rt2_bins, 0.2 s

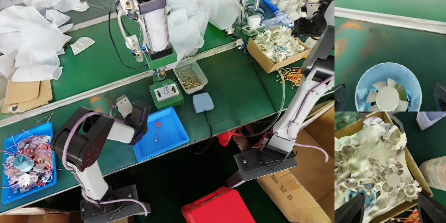R 415 -631 156, 46 -15 -88, -32 -95 0, 53. L 361 181 38, 84 32 -45, 35 -94 0, 89. Camera -110 30 809, 46 -3 -89, -26 -96 -10

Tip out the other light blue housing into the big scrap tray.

0 128 128 128 128 128 128 104 128 128 128 128 128 128 21
